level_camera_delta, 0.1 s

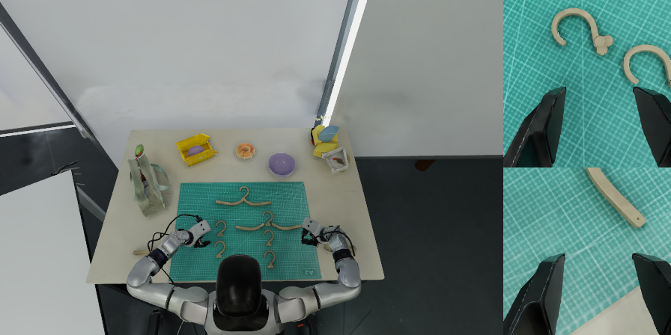R 225 1124 398, -48 83 28, 51 1 86, 51. L -187 1123 395, 50 80 33, 48 6 -87, 52. Camera 1179, 0 84 55, 100 0 0

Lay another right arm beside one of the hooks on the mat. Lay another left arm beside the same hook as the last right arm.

R540489483502505502501 L432490488499493498500
